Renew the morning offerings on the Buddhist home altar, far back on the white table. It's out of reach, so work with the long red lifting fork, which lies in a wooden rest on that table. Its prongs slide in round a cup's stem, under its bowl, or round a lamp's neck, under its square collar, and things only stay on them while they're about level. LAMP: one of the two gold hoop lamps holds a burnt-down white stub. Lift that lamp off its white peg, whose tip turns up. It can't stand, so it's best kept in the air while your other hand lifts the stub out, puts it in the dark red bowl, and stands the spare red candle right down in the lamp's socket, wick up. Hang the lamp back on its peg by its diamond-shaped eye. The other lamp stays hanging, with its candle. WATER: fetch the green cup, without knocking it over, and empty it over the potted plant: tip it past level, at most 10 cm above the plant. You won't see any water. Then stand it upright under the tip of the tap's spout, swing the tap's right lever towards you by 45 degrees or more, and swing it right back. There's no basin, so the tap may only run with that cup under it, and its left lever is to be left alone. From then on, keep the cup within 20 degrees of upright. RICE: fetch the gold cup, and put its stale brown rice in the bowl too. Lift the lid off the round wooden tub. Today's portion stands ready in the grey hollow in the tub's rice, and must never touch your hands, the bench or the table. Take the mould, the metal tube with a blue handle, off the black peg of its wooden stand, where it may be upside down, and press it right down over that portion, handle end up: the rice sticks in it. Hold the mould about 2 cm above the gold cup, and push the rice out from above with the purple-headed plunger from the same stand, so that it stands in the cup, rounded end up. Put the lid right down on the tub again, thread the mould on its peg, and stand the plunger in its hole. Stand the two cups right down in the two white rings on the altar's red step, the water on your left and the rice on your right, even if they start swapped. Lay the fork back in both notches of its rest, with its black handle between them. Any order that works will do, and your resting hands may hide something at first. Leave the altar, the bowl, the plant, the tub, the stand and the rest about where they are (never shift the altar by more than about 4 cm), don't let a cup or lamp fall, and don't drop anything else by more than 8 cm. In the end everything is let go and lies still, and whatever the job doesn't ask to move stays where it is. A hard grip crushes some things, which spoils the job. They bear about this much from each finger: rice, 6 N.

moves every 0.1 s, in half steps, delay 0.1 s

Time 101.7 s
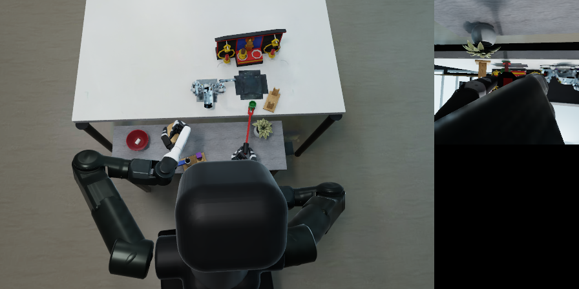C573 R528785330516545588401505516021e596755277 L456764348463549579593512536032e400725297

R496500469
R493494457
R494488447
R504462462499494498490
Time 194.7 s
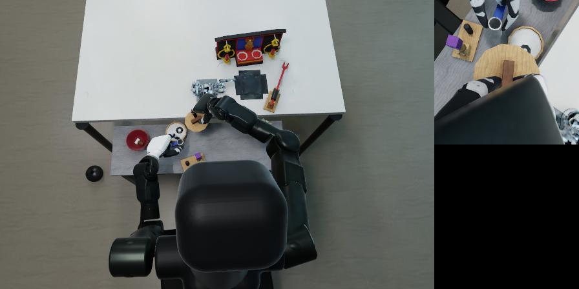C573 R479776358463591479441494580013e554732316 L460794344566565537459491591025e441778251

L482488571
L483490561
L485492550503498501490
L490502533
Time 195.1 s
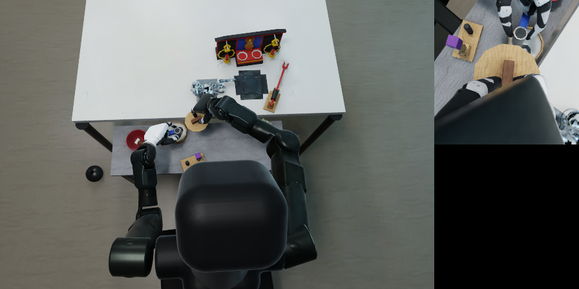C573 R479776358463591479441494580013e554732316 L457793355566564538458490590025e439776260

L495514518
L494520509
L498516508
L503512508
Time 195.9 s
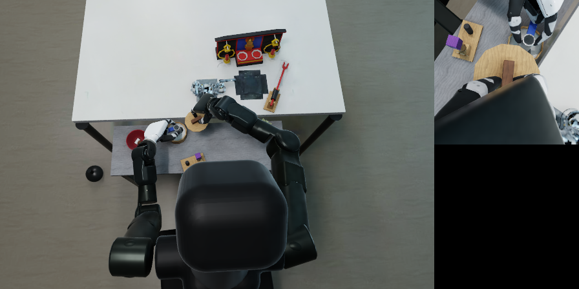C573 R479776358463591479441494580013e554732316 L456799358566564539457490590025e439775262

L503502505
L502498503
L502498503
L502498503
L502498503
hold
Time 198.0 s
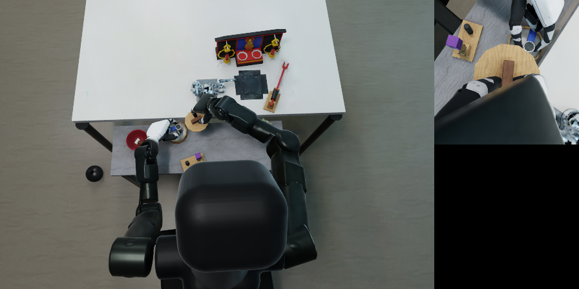C573 R479776358463591479441494580013e554732316 L458802361566564540457489590025e439774263

L498506497
L498504497
L499504498
hold
L499508498
L499516498
L499520498
L499524496
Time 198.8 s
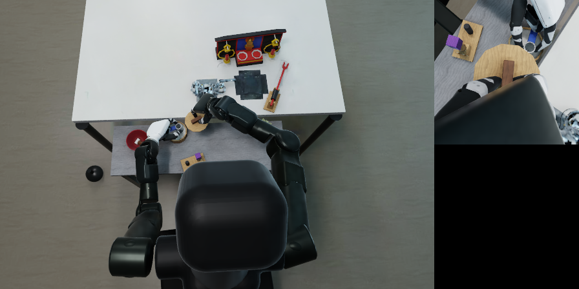C573 R479776358463591479441494580013e554732316 L458802362566563541457487589025e439774263

L499524496
L498528494
L499534491493498500490
L497536492493498500490
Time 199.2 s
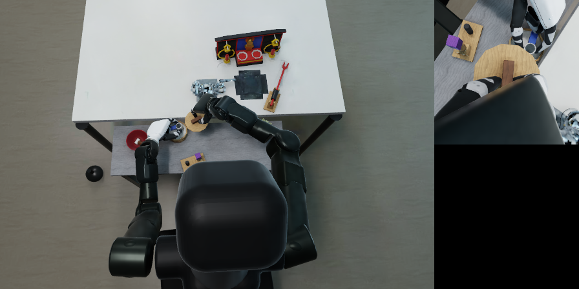C573 R479776358463591479441494580013e554732316 L458802362566563541458485590025e439774263

L497534492493496500490
L497534492491496501490
L497534492491496501490
L497534492491496501490
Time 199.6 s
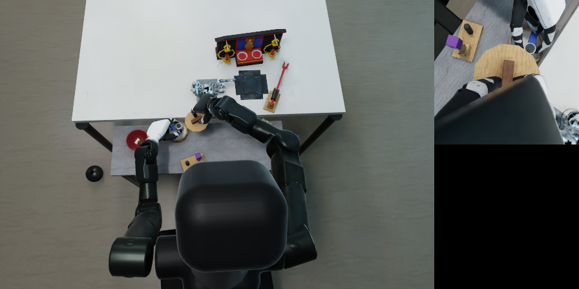C573 R479776358463591479441494580013e554732316 L458802362567562541459485590025e439774263

L497534492491496501490
L497534492491496501490
L497534492491496501490
L497534492491496501490
L497534492491496501490
L497534492491496501490
L497534492491496501490
L497534492491496501490
L497534492491496501490
L497534492491496501490
L497534492491496501490
L498524494491496501490
L498514494491496501490
L499506496491496501490
L501498497492498503490
L499500496
L502494499
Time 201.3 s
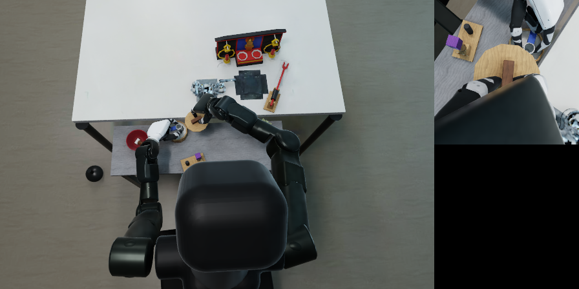C573 R479776358463591479441494580013e554732316 L458804361565565539457489590025e439774264

L500498500
L500502500
L500504500
L500506500
L500508500
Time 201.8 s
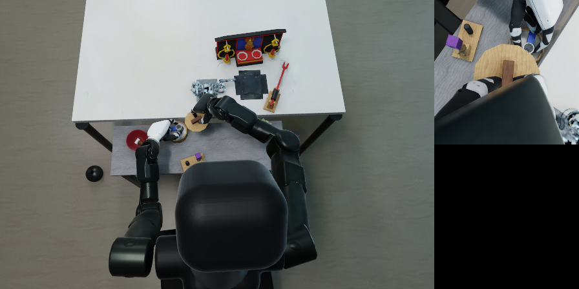C573 R479776358463591479441494580013e554732316 L458804361565565539457489590025e439774264

L501506502
hold
hold
hold
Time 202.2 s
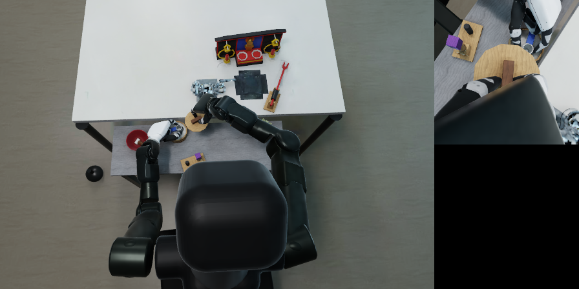C573 R479776358463591479441494580013e554732316 L458806361565565539457489590025e439774264

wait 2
L500502500
L500508500
L500512500
L501512497
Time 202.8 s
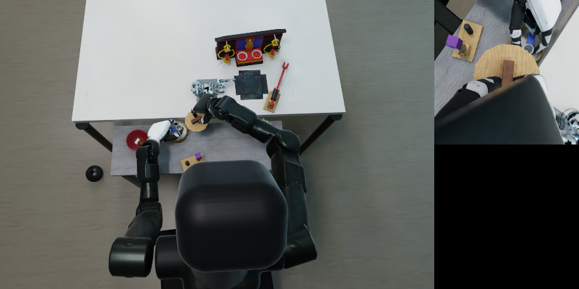C573 R479776358463591479441494580013e554732316 L458806361565565539457489590025e439774264

L501510497
L501510497
L501506497
L501504497
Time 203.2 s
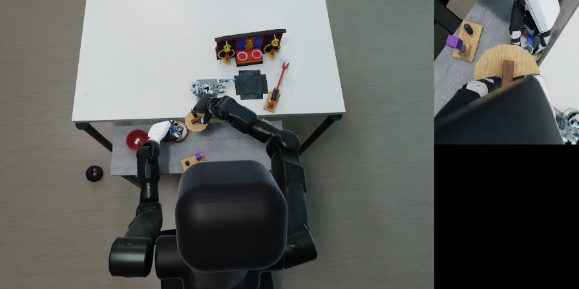C573 R479776358463591479441494580013e554732316 L458807361565565540457488590025e439774264

L501504497
L501504497
L501504497
L501504497
hold
L499504498
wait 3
L500488500
L498474501499498498490
L498464504
L495460508
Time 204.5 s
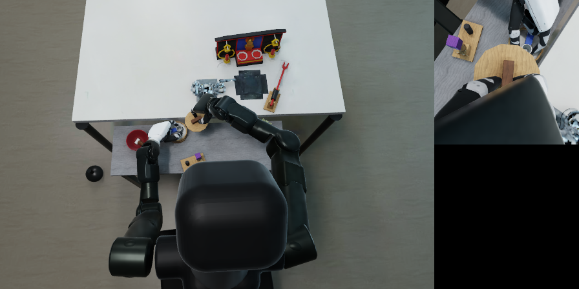C573 R479776358463591479441494580013e554732316 L458806360565565538457490590025e439774263

L495458508
L495456508
L495446508504498502490
L494438509
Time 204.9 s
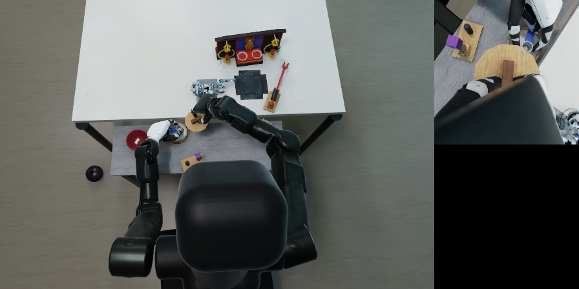C573 R479776358463591479441494580013e554732316 L458801359565566537457492590025e439774264

L496430512506500501490
L498430511
L498450511507498500490
L495470510506498501490
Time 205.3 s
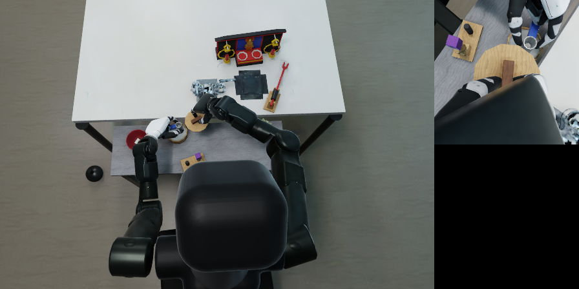C573 R479776358463591479441494580013e554732316 L459791360566565538458490590025e439774265

L494486506
L494488506
L495486508
L497486507
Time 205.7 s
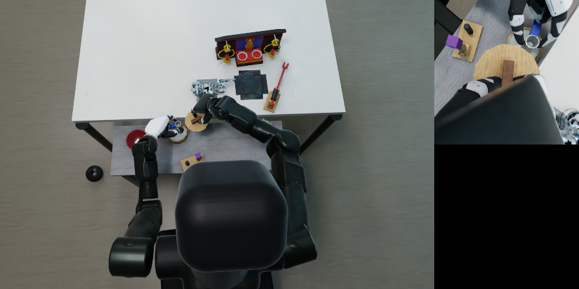C573 R479776358463591479441494580013e554732316 L459791360566565538457490590025e439773266

L497488507
L498494504
hold
hold
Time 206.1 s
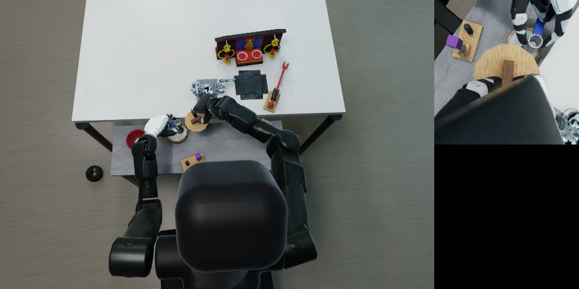C573 R479776358463591479441494580013e554732316 L458790361565565539457489590025e438773267

hold
L473488496
L446476494502502499490
L426468496
L427470498
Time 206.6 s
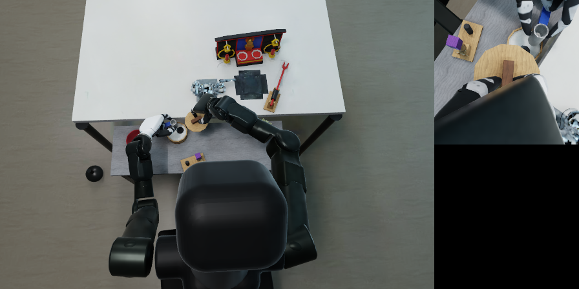C573 R479776358463591479441494580013e554732316 L450787360566564539457490590025e434772267

L438474497
L451478498
L471486500
L478490500
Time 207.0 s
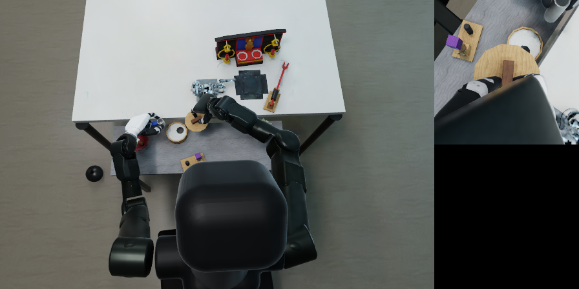C573 R479776358463591479441494580013e554732316 L440783359565565540456489589025e426770267

L482490498e467492497
L481492496e466490496
L476496496
L482498498
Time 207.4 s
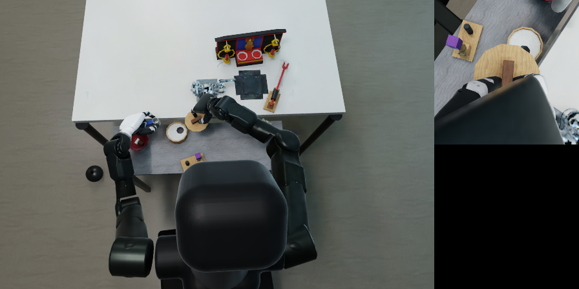C573 R479776358463591479441494580013e554732316 L436780359565565539457489590025e422769267

L487498499
L487498499
L486496497
L489496498e478492495
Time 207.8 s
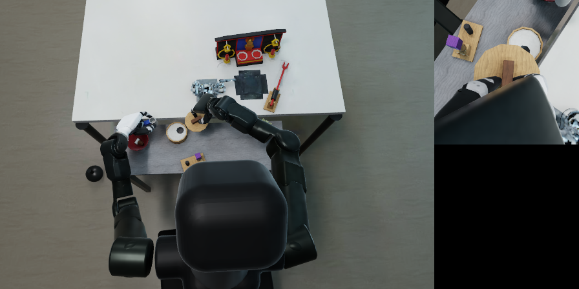C573 R479776358463591479441494580013e554732316 L434780359565564540457489589025e419768267

L496500498e481494496
L499504498
L502504499
L504502499
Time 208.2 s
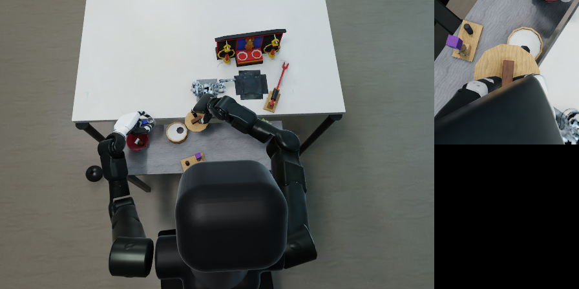C573 R479776358463591479441494580013e554732316 L433779359565565540457488590025e417767267

hold
hold
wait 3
R480516499
R459532496501502502494
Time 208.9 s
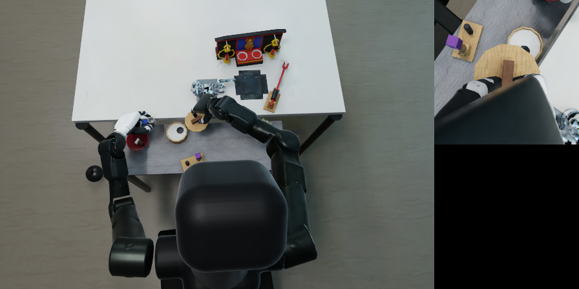C573 R479776358463591480441494581013e552733316 L433779359566564540458488590025e417767267

R440544489
R429546482
R433546482497498499494
R430542481
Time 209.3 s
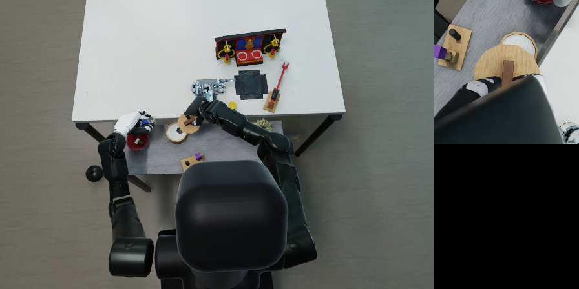C573 R469784358462591481442493581013e544735315 L433779359566564540457488590025e417767267

R425542484
R433534482500496500494
R443534482
R455534489
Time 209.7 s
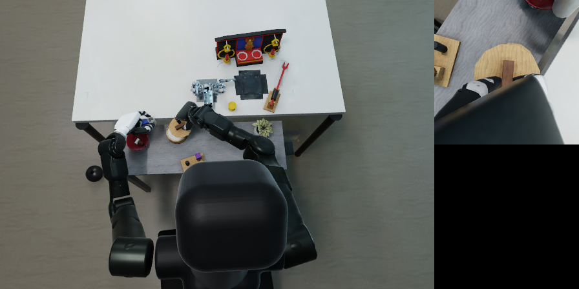C573 R459791356463591481442493581013e533737312 L433779359566564540458488590025e417767267

R471528493
R480526491
R488524496
R495526496
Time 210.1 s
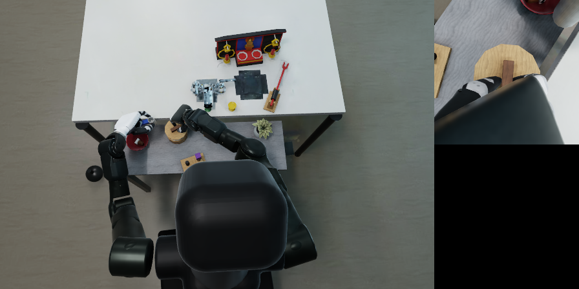C573 R456797356463591481442493581013e527738311 L433779359566564540457488590025e417767267

R495522496
R497516495
R496514498
R497516499
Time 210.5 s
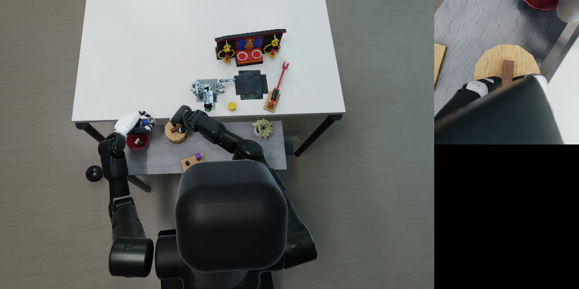C573 R455799357463591481441493581013e525738310 L433779359566564540457488590025e417767267

R497518502
R496516501
R496510498
R493502497
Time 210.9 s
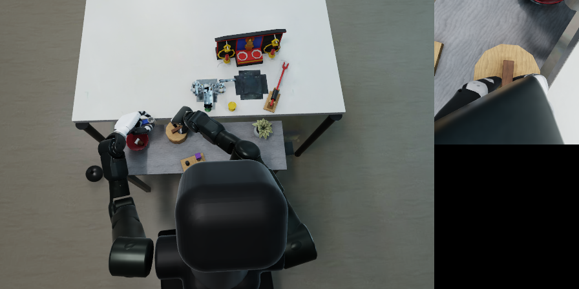C573 R456803357463591480442494581013e523738309 L433779359566564540457488590025e417767267

R496500498
hold
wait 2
R499506498
R501512497
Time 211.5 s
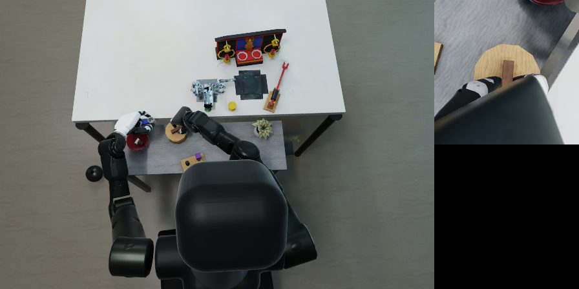C573 R455803357463591481441493581013e522738309 L433779359566564540457488590025e417767267

R502516496
R502512496
R499512496
R498514497
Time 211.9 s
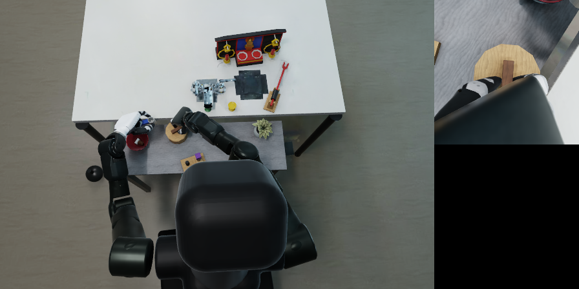C573 R455804357463591481441493580013e521738308 L433779359566564540457488590025e417767267

R498510497
R498504497
R499504496
R501504497
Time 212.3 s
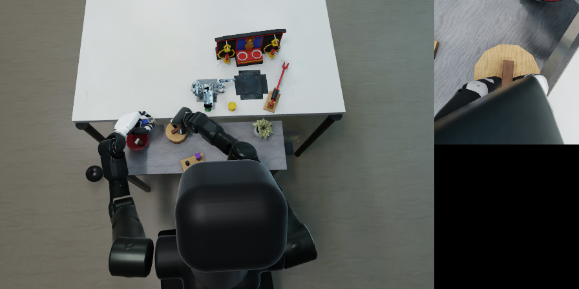C573 R455805357463591481441493580013e520738308 L433779359566564540457488590025e417767267

R501506497
R501506497
R501504497
R501504497
R501504497
R501504497
R501504497
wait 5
R501502497498500501534
R501502497498500501534
R501502497500500500520
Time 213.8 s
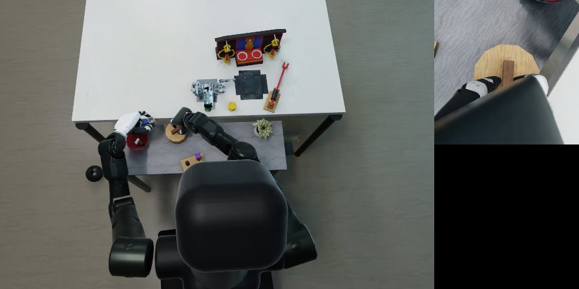C573 R455805357462591481441492581030e520738308 L433779359566564540457488590025e417767267

R500498500500498500506
hold
hold
hold
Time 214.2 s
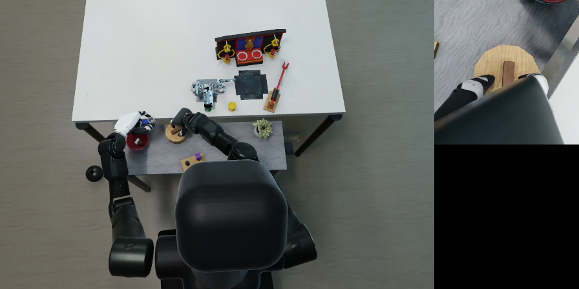C573 R455805357462591481441492580032e521738308 L433779359566564540457488590025e417767267

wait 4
R510472508500502500500
R520448513
R530432514501504504510
R543432515499506506510
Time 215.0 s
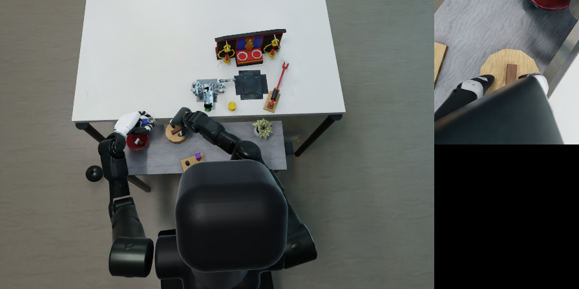C573 R456798356463590479440494580036e528739310 L433779359566564540457488590025e417767267

R555444497496510512506
R566460481495514518500
R572476472493514519500
R581490466490514518500
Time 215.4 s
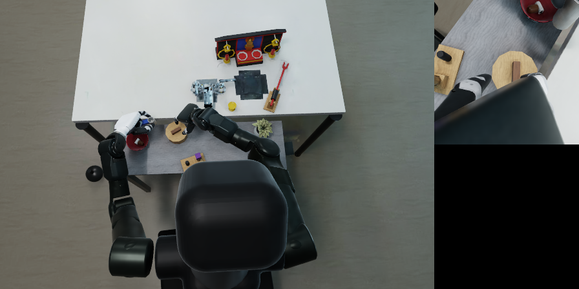C573 R464787352452585478445490583040e544742310 L433779359566564540457488590025e417767267

R580494462490514521500
R580496457490514521500
R581504456490516521500e589562432
R580508455490516521500e583564422
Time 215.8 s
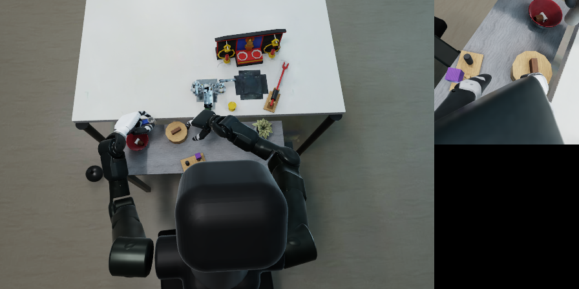C573 R476782345437575478453486587040e561750303 L433779359566564540457488590025e417767267

R577520445487514520500
R574528442487514520500
R571526451489514519500
R563528454491510515500
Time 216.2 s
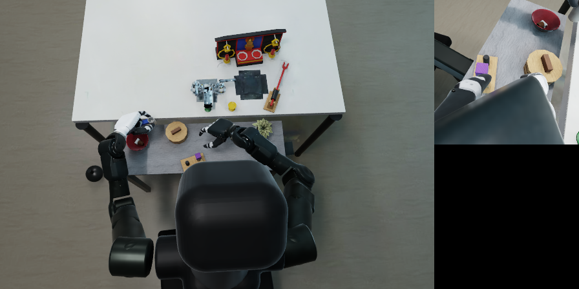C573 R488784337425563479463486592040e573759290 L433779359566564540457488590025e417767267

R537530462493508512500e526536430
R517532467495506510500e504536440
R499524472494504506500
R486520478
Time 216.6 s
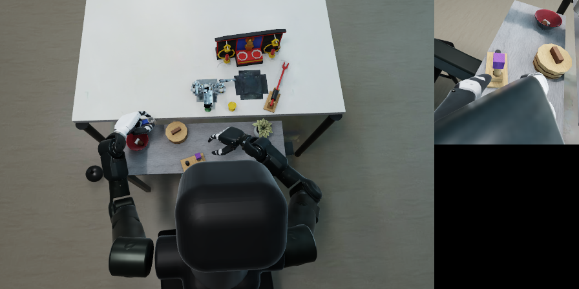C573 R493789331421558480467487593040e578764281 L433779359566564540457488590025e417767267

R483514492
R482510498
R484508498
R486508497
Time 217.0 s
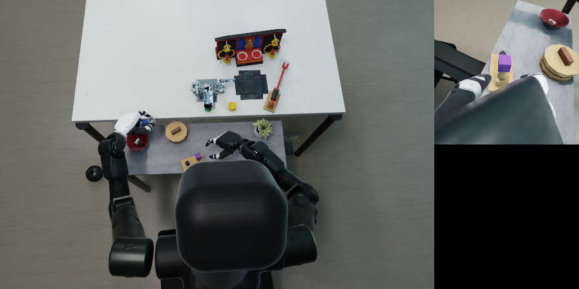C573 R490791329421558480467487593040e575766279 L433779359566564540457488590025e417767267

R487508499e476514489
R486508500e475516488
R484506494
R487504492
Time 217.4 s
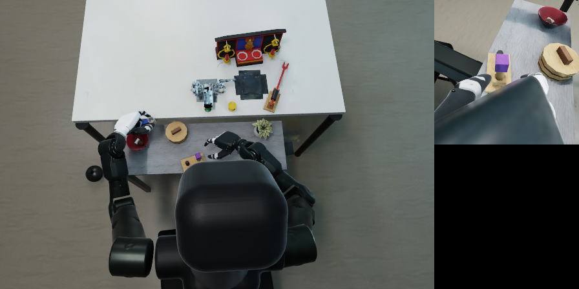C573 R488792330420557481468487594040e573768277 L433779359566564540457488590025e417767267

R494500499
hold
hold
hold
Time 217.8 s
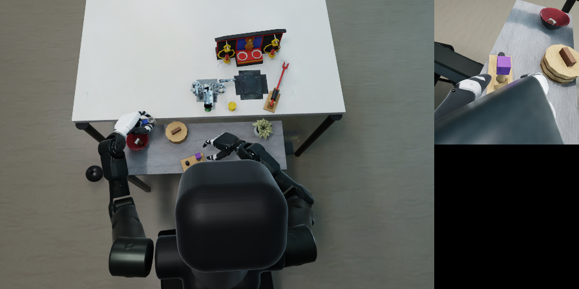C573 R488793329420557480468487594040e572768278 L433779359566564540457488590025e417767267

hold
R494500499500488500500
R491502497500478500500
R488502500501476497500
R487498506502478499500
R482502505503486501500
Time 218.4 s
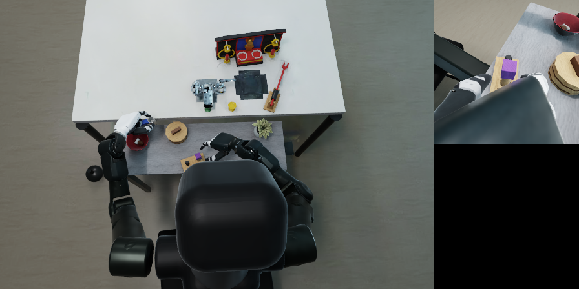C573 R485794327424557468453487588040e571767281 L433779359566564540457488590025e417767267

R476508504503494501500
R470516494
R466522489498500501500
R476514492498502501485
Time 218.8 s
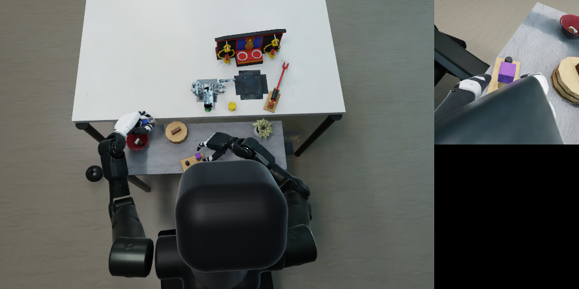C573 R481797327426558466451487586040e568766283 L433779359566564540457488590025e417767267

R488504496498502501485
R497500499500502500494
hold
hold
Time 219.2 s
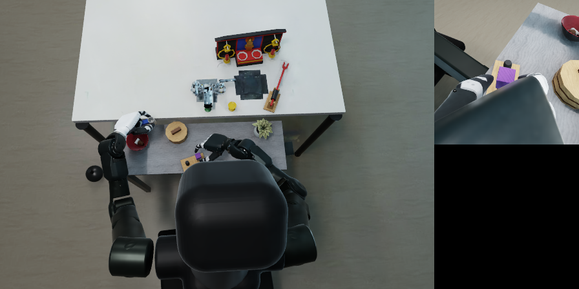C573 R480798326426558466451487586032e566767283 L433779359566564540457488590025e417767267

hold
R499500503498500501472
R501500502500500500472
R500500500500500500486
